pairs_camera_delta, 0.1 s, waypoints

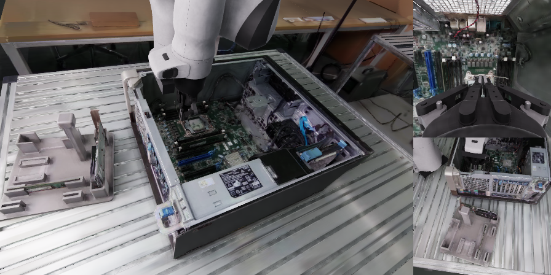R -62 -65 589, -18 59 79, -40 -78 49, 2. Camera 492, 15 -64 -75

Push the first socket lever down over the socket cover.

position x=-21 y=-7 z=-21 rotation rx=+7.9 ry=-1.8 rz=+3.1 grip=-1
